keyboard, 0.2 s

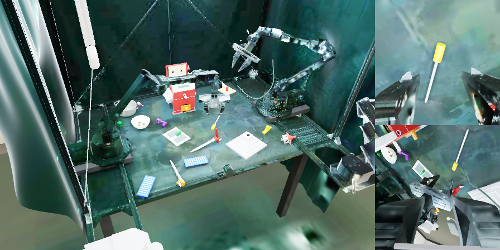R 254 644 1292, -53 80 -28, 85 50 -18, 33. L 141 832 1160, 4 100 -5, -99 5 9, 54. Camera 936, 0 62 78, 100 0 0

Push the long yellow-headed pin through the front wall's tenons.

L> f6 w2 i1 e8 j2
